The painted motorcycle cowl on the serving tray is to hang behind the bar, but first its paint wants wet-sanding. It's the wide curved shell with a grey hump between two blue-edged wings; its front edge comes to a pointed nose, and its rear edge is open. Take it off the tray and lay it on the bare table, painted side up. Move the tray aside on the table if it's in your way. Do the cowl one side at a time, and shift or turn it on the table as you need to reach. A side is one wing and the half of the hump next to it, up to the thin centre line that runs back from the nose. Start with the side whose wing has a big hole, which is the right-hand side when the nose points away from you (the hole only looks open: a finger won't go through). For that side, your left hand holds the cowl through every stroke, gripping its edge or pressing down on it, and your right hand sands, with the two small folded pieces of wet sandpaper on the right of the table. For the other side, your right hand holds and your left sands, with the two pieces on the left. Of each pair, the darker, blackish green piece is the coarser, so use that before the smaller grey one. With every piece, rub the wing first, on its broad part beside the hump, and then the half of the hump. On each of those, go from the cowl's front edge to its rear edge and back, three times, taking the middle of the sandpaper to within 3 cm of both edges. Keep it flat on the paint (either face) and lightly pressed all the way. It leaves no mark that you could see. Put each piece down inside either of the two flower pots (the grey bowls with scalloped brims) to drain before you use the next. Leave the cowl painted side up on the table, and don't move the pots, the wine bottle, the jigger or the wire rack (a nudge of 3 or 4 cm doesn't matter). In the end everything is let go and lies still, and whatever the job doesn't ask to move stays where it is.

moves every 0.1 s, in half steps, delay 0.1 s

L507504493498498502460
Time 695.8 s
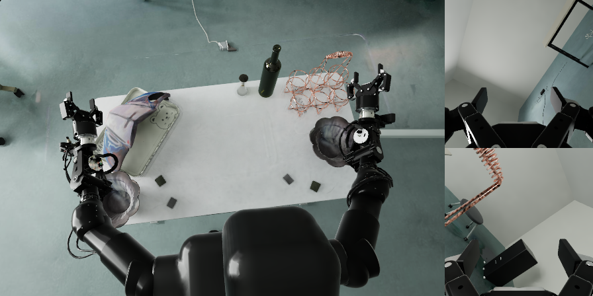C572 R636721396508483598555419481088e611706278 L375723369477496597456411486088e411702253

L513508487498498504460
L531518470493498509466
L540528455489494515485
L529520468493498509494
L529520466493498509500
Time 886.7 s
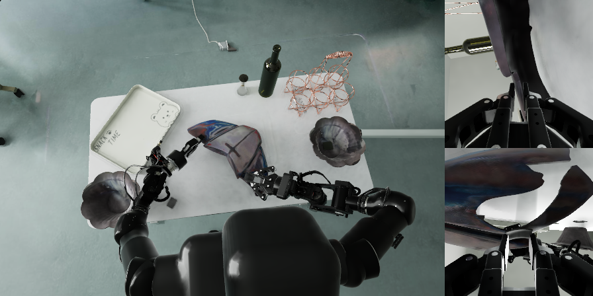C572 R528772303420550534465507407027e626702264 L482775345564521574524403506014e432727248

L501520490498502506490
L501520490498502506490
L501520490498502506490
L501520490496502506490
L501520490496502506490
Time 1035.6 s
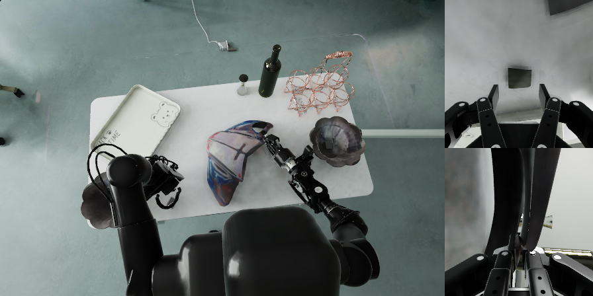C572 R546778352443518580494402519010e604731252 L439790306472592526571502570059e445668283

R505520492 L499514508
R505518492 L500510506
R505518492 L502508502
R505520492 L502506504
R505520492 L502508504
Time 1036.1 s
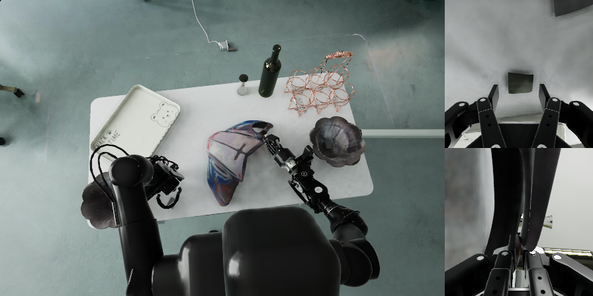C572 R546778352443518580494402519010e604731252 L438793307471592526571502571059e445671284

R505518492 L502508502
R505518492 L502508500
R505520492 L502508502
R505520492 L502508504
R505518492 L502510502
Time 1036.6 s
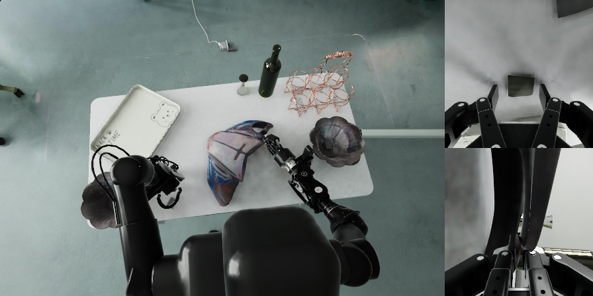C572 R546778352443518580494402519010e604731252 L438794307471592526571502571060e445672284

R505518492 L500500500
R505520492 L500500500
R505520492 L500496502
R505518492 L500494502
R505518492 L500494502e502496500
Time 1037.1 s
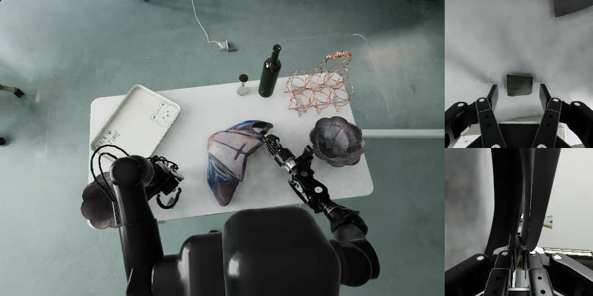C572 R546778352443518580494402519010e604731252 L438794307472592526571502570061e445672284

R505520492 L502498500e502498500
R505520492 L506498502e502498500
R505518492 L508498505e502498500
R505518492 L506498504e502498500
R505520492 L504498504
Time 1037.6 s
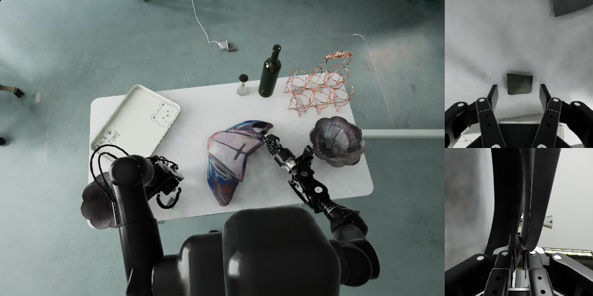C572 R546778352443518580494402519010e604731252 L438793307472592526571502571061e445671284

R505520492 L504498504
R505518492 L504500504
R505518492
R505520492
R505520492
R505518492
R505518492
R505520492
R505520492
R505518492
R505518492
R505520492
R505520492
R505518492
R505518492 L500502500
R505520492 L500504500
R505520492 L500506500
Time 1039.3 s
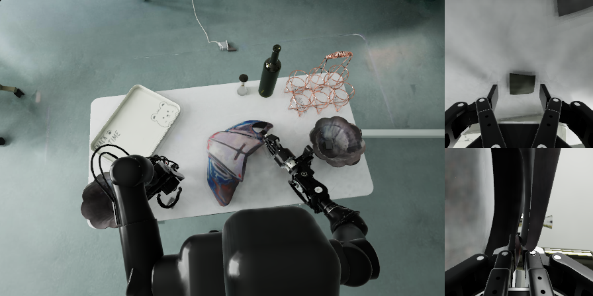C572 R546778352443518580494402519010e604731252 L439793307472592526571502570061e445671284

R505518492 L500506500
R505518492 L500504500
R505520492
R505520492
R505518492
R505518492
R505520492
R505520492
R505518492
R505518492
R505520492
R505520492
R505518492
R505518492
R505520492
R505520492 L500502500
R505518492 L500504500
R505518492 L500506498
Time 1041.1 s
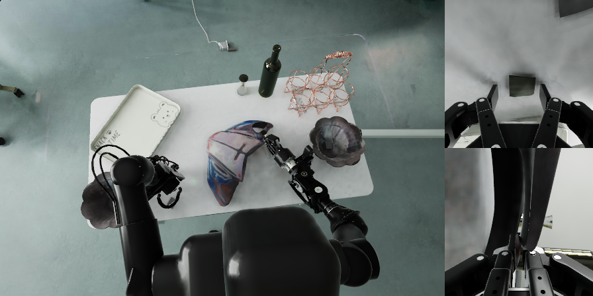C572 R546778352443518580494402519010e604731252 L438794307472592527571501570061e445672284

R505520492 L500506496
R505520492 L500500500
R505518492 L500500500
R505518492 L500490498
R505520492 L500490498
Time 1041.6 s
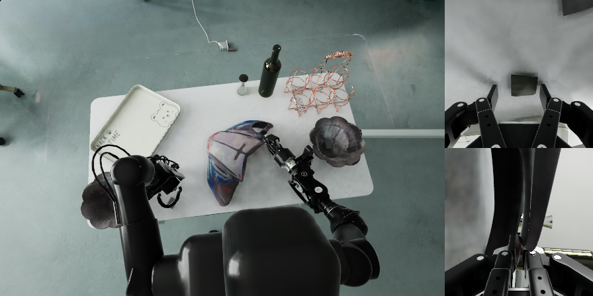C572 R546778352443518580494402519010e604731252 L439794308472592527571501570061e445672284

R505520492 L498494498e496494500
R505518492 L497498494e494498500
R505518492 L495500492e496498500
R505520492 L497500494e498500500
R505520492 L496500496
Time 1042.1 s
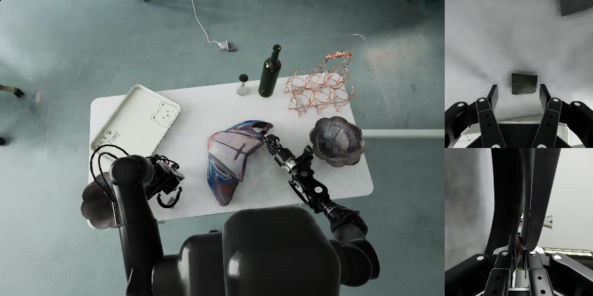C572 R546778352443518580494402519010e604731252 L439793308472592527571501570061e445671284

R505518492 L496500496
R505518492 L496500496
R505520492
R505520492
R505518492
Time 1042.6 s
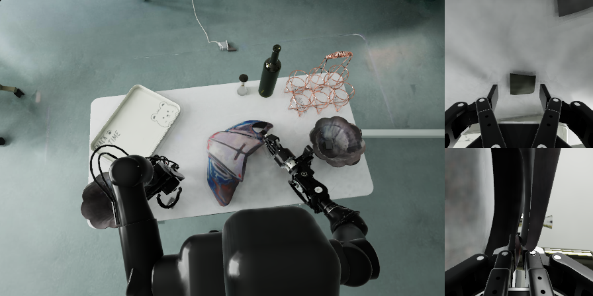C572 R546778352443518580494402519010e604731252 L439793307472592526571502570061e445671284

R505518492
R505520492
R505520492
R505518492
R505518492
R505520492
R505520492
R505518492
R505518492
R505520492 L500502500
R505520492 L500504500
R505518492 L500506502
R505518492 L500506504
R505520492 L502504504
R505520492
R505518492
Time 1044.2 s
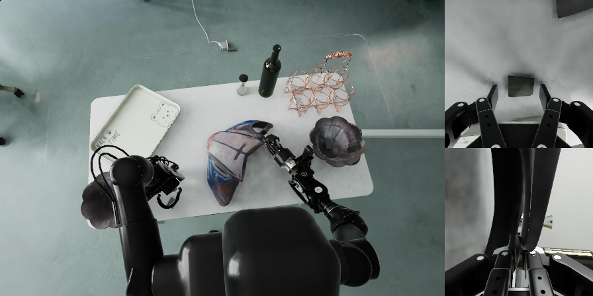C572 R546778352443518580494402519010e604731252 L438794307471592526571502571061e445672284

R505518492
R505520492
R505520492
R505518492
R505518492
R505520492
R505520492
R505518492
R505518492
R505520492
R505520492
R505518492 L502502500
R505518492 L502504500
R505520492 L502506498
R505520492 L502506498
R505518492 L500506496
R505518492 L500506496
R505520492 L500504496
R505520492 L500504496
R505518492 L500506496
R505518492 L500506496
R505520492 L500504496
R505520492 L502504494
R505518492 L502506494
R505518492 L500506496
R505520492 L500504494
R505520492 L502504494
R505518492 L502498494498500498482
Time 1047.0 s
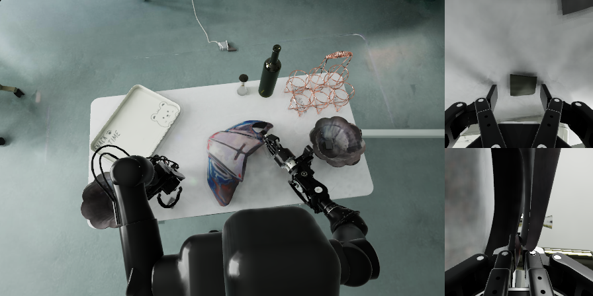C572 R546778352443518580494402519010e604731252 L438794308471592527571502571063e445673284

R505518492 L505490492498500498482
R505520492 L506492495498500498486
R505520492 L500500500500500500495
R505518492 L500500500
R505518492
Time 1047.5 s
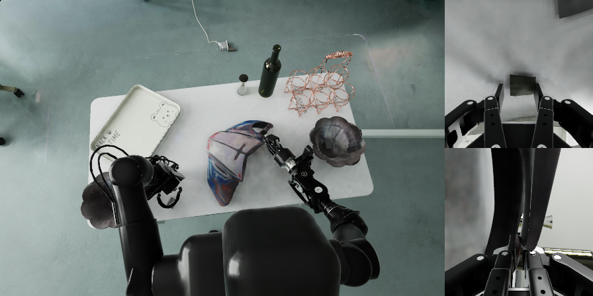C572 R546778352443518580494402519010e604731252 L439794307472592526571501571045e445672284

R505520492
R505520492
R505518492
R505518492
R505520492
R505520492
R505518492 Le498498500
R505518492 L502498498e498496500
R505520492 L502496498498500498500e500494500
R505520492 Le500494500
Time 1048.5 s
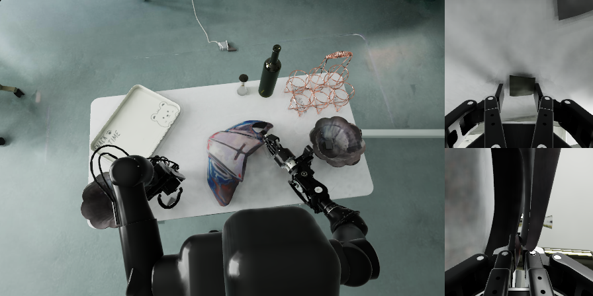C572 R546778352443518580494402519010e604731252 L439794307472592526571502571045e445672284

R505518492 L496496504
R505518492 L498498504
R505520492 L498498504
R505520492 L498498504
R505518492
R505518492
R505520492
R505520492
R505518492
R505518492
R505520492
R505520492
R505518492
R505518492 L500500500500500500485
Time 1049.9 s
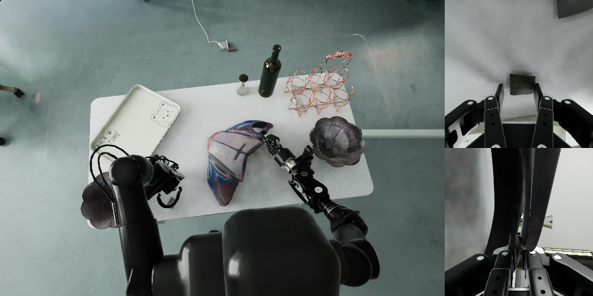C572 R546778352443518580494402519010e604731252 L439793307472593526571502571045e445671284

R505520492 L500500500500500500485
R505520492 L500500500500500500490
R505518492
R505518492
R505520492
R505520492 L500500500500500500467
